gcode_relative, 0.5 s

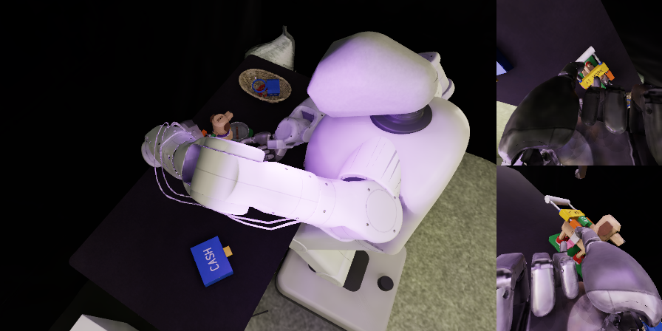R 406 41 133, 75 66 -4, 18 -14 97, 31, tips -48 -74 200, -46 -113 199, -25 -77 96, -5 -81 91, 14 -87 80. L 524 174 212, 47 -1 -89, 4 -100 4, 33, tips -44 74 197, -42 115 196, -22 72 103, -2 75 100, 16 82 87. Camera 62 534 1045, 27 -43 -86, -85 -53 0

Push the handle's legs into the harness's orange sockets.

M2
